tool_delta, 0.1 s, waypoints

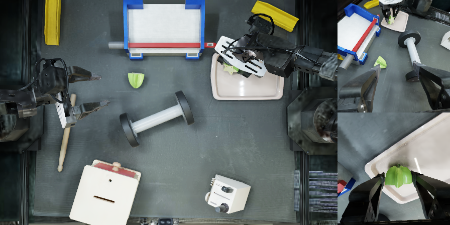R 200 826 164, 0 100 0, 86 0 -51, 44. L -160 683 75, 86 48 19, 32 -20 -93, 61. Camera 854, 1 100 3, 100 -1 0

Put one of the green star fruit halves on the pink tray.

R501501502500500500481 L500500500500500500500
